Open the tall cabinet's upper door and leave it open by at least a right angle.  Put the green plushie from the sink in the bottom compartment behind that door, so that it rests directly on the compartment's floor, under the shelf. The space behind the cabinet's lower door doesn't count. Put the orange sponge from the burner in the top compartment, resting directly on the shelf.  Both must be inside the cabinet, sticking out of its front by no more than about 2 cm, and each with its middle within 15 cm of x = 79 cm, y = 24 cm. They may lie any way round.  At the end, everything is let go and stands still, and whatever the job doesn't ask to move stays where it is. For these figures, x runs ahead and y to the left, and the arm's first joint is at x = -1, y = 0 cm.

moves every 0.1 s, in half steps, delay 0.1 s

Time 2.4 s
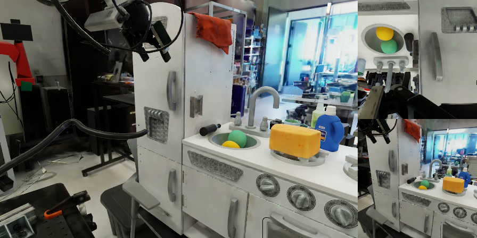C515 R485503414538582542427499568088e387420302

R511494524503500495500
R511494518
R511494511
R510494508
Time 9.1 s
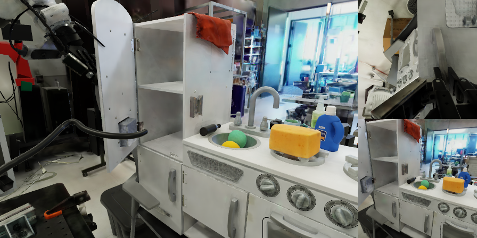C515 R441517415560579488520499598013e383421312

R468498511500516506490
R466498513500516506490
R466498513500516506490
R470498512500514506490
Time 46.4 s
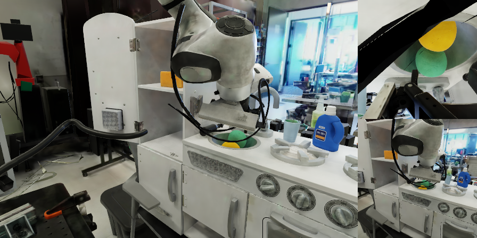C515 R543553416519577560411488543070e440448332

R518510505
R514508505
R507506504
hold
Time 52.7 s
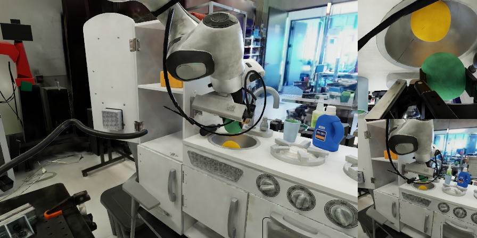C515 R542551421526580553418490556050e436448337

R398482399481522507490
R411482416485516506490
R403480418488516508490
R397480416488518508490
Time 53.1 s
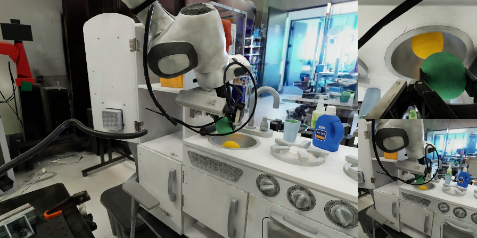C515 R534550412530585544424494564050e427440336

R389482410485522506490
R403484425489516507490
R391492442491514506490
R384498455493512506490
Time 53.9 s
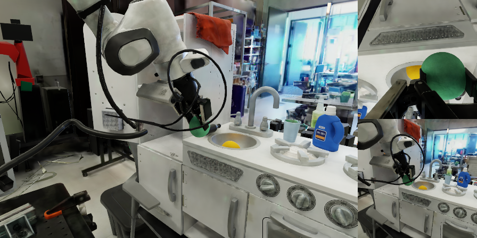C515 R513548405537588530435501576050e411431334

R400522506
R417520500
R419522505501500502490
R422524511502498499490
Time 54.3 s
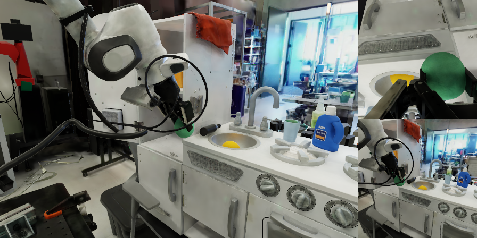C515 R503551411538587531436501577050e407430335

R418530520502498499490
R434530508
R435534511500500500490
R435534513502500499490
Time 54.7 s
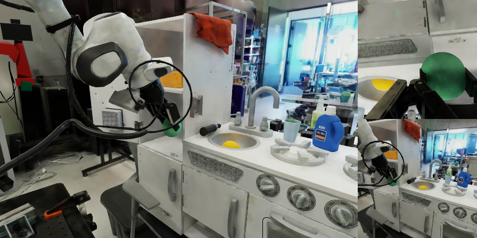C515 R493553418539585534435500576050e403431338

R427536522502500499490
R441532510
R444536515502500499490
R449536520501500498490
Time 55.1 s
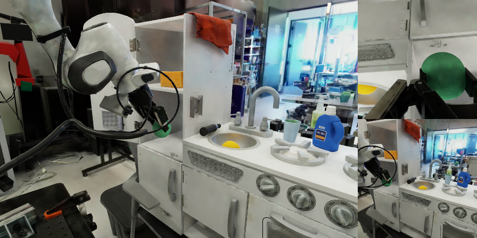C515 R485556426541584536434500575050e400433343

R446540531503502497490
R458536520
R478538533503502497490
R499540542505502495490
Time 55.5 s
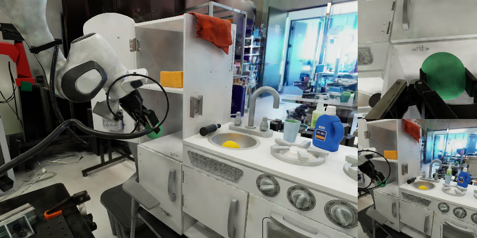C515 R477560433543581539433500574050e396437349

R511544555508502492490
R514540536505504495490
R532542535505504495490
R551540536507504494490
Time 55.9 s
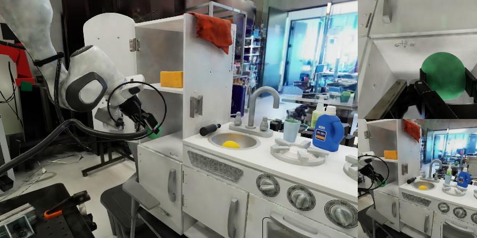C515 R476564443547577543432501573050e396444356

R566538544509504494490
R557532528505504497490
R559534528505504495490
R555530527505504495490
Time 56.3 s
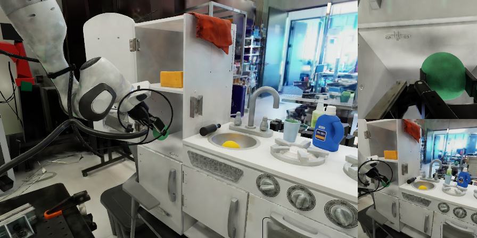C515 R482568450550573546432500574050e399451363

R551530528505502497490
R548528524505502497490
R544526517
R535518505
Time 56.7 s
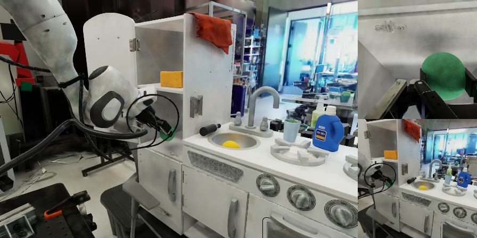C515 R489571457553569548432501574050e402459368

R528520497501502502490
R523520492
R520522488
R519524487501502502490
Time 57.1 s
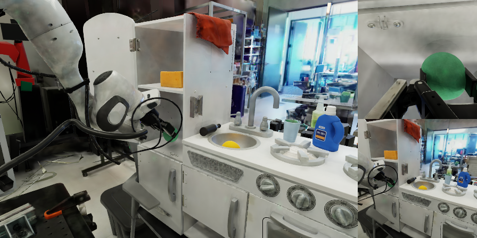C515 R492573460554568549432500574050e404463370

R519522487
R519524487
R519522487
R517514485
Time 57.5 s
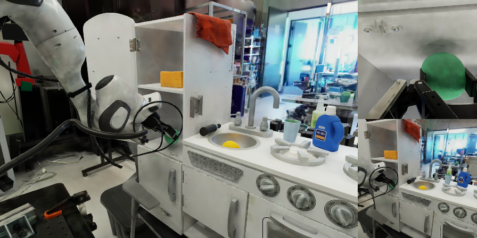C515 R493576461555567550432500574050e406466371

R516510483
R513506480
R513504478
R511504478
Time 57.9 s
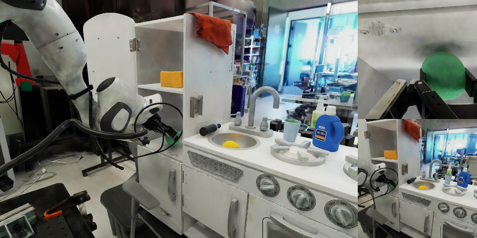C515 R493577462555567550432500574050e406468371

R510504477
R509502479
R505500482
R499498488
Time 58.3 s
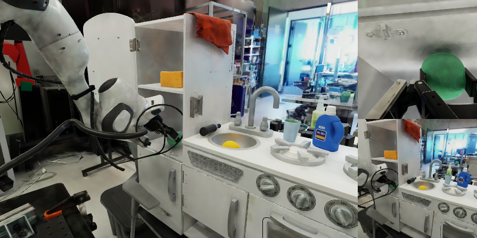C515 R495578460555567550433499575050e408468371

R494496491
R492496494
R492496494
R494498493
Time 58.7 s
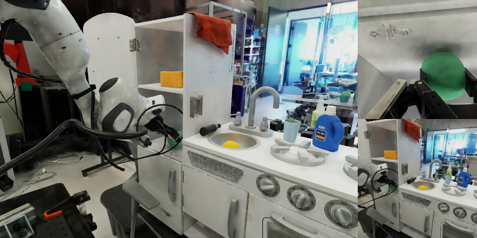C515 R495578460554568550433499574050e409467370

R497500495
hold
hold
hold
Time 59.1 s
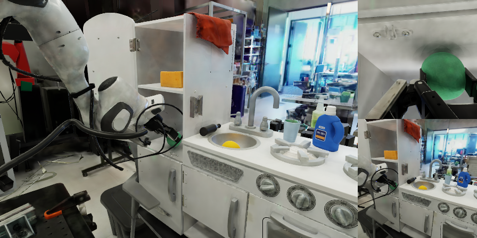C515 R495577459554568549433500574050e408466370

hold
hold
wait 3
R501498502500502500528
R501498502500502500528
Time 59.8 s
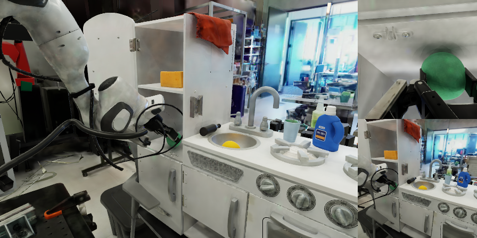C515 R494578459554569549433500574050e408466370

R501498502499502498528
R502498501499502498522
R504500501499500498513
R504502501
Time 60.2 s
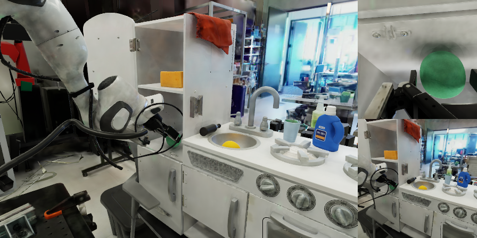C515 R494577459554569549433500574076e407466370

R504504501
R504504501
R504504501
R502504501
R502504501
R502504501
R502504501
R486488485499500502500
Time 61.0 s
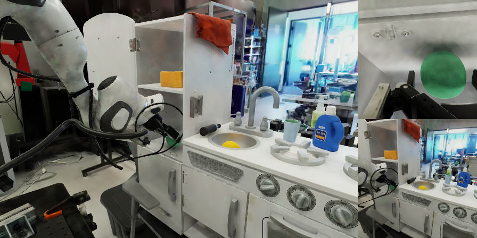C515 R494577459554569548433501574078e407466370

R467472470497500505500
R448458452496500507500
R429444436494500510500
R418434425492500510500
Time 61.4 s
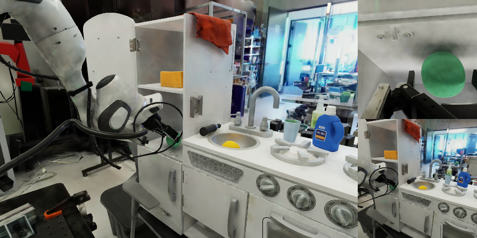C515 R492576457554569548433501574078e406463369

R428444432492500510500
R427446429492500510500
R431452428492502510500
R435454428492502510500
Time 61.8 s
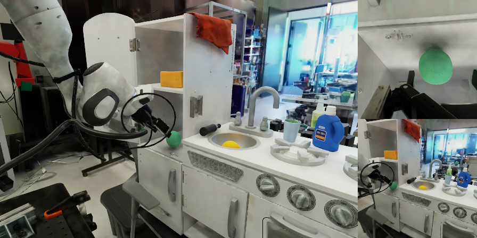C515 R484569450552572546433500574078e401453364

R437458434492500510500
R446464446494500510500
R454468452494500508500
R461472457496500507500
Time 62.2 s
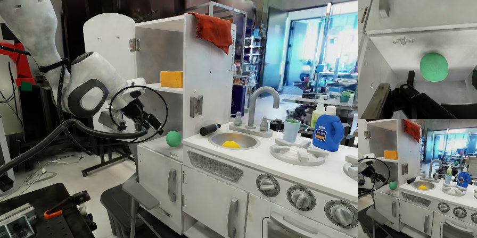C515 R478565444550575544433501574078e396446359

R465476462497500505500
R466478466497500505500
R468480467497500505500
R469480469497500505500
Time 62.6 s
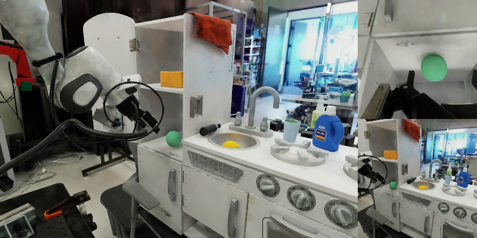C515 R475562441549576543433501575078e393443356

R469480471498500507500
R474480472498500507500
R477484475
R482486478
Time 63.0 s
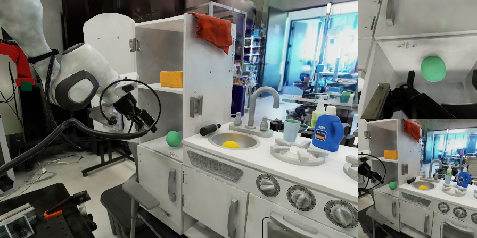C515 R473561439548577542433501575078e391441354

R483488482
R485490483
R486490485
R486490485
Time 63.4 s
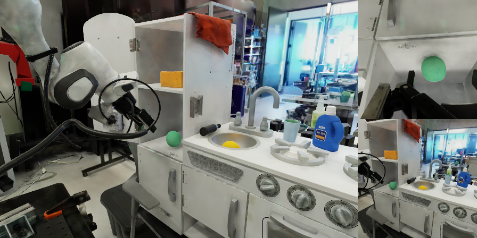C515 R473561439548577542433501575078e391440353

R486490487
R489490491
R494494493
hold
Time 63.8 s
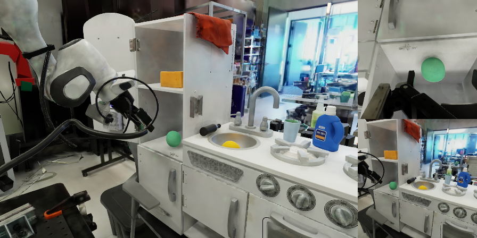C515 R471560437547578542433500575078e391439352

hold
R503502503
R503504503
R503502505
R503502505
R503502505
R503502505
R503502505
R503502505
R503502505
R503502503
R503504503
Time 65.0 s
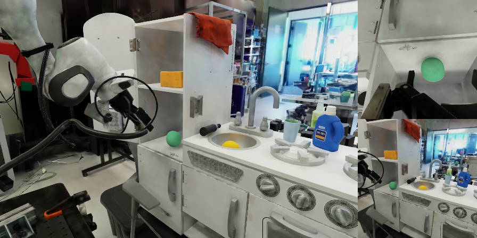C515 R471559436546578542433500574078e391438351

R502502501
hold
hold
hold
